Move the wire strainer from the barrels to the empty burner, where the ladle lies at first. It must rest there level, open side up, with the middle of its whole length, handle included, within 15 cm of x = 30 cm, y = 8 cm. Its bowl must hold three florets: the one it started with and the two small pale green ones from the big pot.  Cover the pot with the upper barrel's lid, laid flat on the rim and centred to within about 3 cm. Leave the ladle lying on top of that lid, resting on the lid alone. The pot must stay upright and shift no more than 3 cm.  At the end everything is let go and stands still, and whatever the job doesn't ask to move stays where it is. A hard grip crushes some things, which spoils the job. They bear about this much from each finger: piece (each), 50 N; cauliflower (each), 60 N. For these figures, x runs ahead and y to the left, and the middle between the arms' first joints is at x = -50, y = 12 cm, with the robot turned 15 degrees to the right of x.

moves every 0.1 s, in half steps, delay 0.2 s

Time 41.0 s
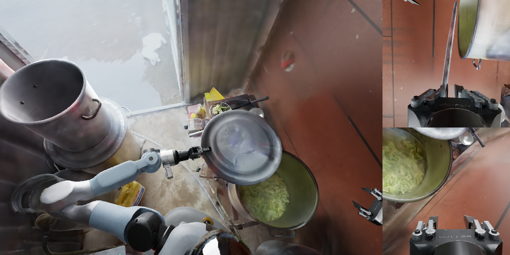C564 R646673271521585549542447574050e619634148 L537710317599501511499600500014e384685270

L556488403500538494490
L544496428501528496490
L535504446501520496490
L523510469500512494490
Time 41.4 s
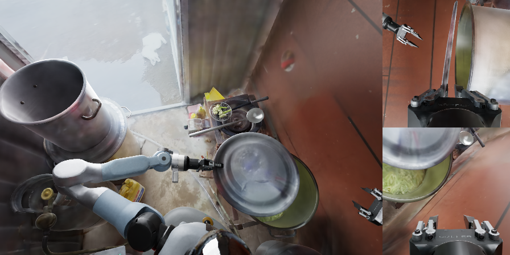C564 R646673271521585549542447574050e619634148 L547712300599501488499600501014e390679286

L518512477498508494490
L515514487498504494490
L512516492
L511512494e518506523
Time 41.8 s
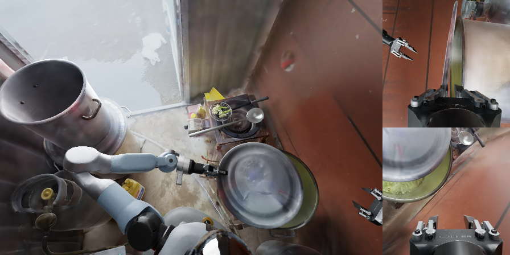C564 R646673271521585549542447574050e619634148 L550719296598501482499600501014e397675296

L508514493e515508518
L506508494
L503504495
L501502496
